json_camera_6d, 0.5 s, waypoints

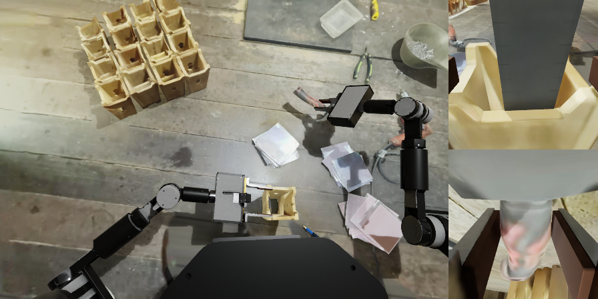R 362 -167 948, -50 -17 85, -55 82 -15, 28. L 133 159 763, 99 12 12, -8 95 -30, 73. Camera 945, 3 -29 -96
{"right": {"position": [0.362, -0.167, 0.948], "rotation": [0.671, 0.544, 0.504, -0.549, 0.821, -0.154], "gripper": 0.028}, "left": {"position": [0.133, 0.159, 0.763], "rotation": [0.151, -0.285, -0.947, -0.077, 0.951, -0.298], "gripper": 0.073}}

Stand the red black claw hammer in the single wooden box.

{"right": {"position": [0.335, -0.124, 0.887], "rotation": [0.849, -0.053, 0.525, -0.050, 0.982, 0.181], "gripper": 0.000}, "left": {"position": [0.133, 0.159, 0.763], "rotation": [0.151, -0.286, -0.946, -0.077, 0.951, -0.300], "gripper": 0.074}}
